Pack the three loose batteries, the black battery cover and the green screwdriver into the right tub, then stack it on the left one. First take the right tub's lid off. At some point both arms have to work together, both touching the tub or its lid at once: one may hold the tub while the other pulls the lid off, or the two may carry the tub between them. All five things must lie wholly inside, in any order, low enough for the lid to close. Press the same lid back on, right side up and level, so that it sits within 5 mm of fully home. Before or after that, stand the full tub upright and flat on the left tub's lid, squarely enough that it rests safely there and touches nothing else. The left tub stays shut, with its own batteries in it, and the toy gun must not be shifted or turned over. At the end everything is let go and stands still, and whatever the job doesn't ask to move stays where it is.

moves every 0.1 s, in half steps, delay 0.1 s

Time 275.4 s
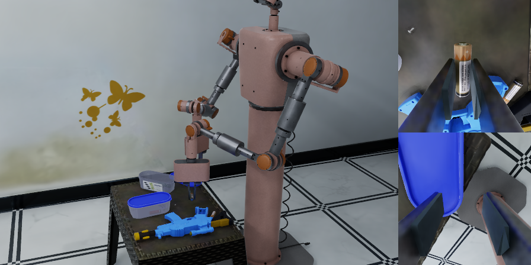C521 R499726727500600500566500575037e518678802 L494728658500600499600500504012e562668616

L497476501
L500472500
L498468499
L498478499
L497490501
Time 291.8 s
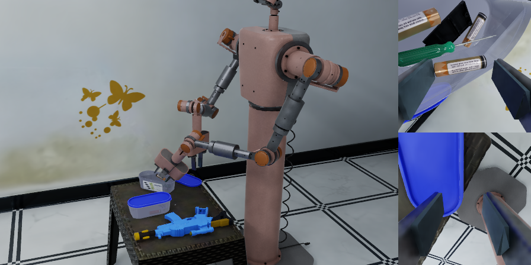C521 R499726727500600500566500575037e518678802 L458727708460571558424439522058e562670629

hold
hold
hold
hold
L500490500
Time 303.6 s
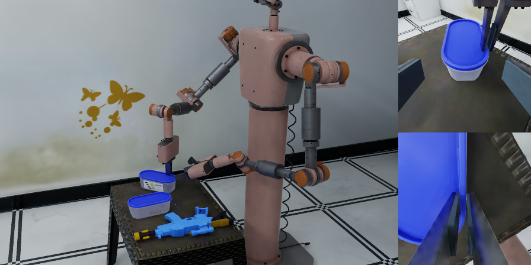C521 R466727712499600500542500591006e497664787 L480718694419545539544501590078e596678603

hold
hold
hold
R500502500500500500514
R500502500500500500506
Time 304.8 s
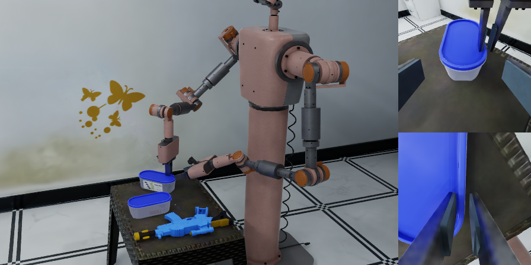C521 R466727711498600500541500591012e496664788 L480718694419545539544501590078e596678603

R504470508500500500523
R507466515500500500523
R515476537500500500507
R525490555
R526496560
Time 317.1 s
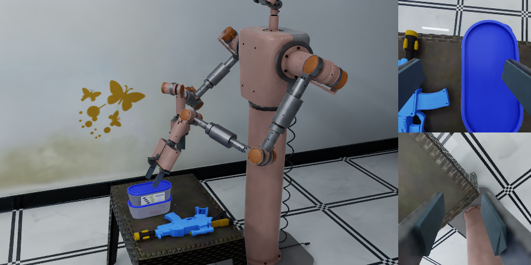C521 R479708739499600501541499591035e498669809 L453701641453586479460500592077e554662614

L497482503
L499494502
hold
hold
hold
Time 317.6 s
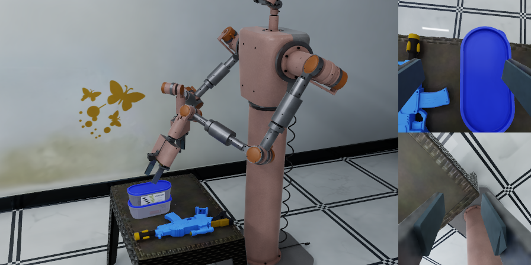C521 R479708739499600501541499591035e498669809 L452698642453586479460500592077e552661614

hold
hold
hold
hold
hold
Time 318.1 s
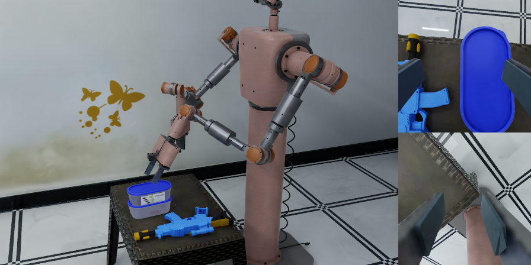C521 R479708739499600501541499591035e498669809 L452698642453586479460500592077e552661614

hold
hold
hold
hold
hold
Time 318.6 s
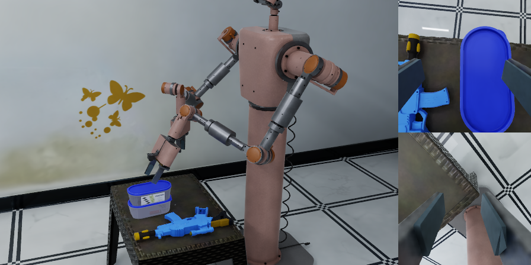C521 R479708739499600501541499591035e498669809 L452698642453586480460500592077e552661614

done
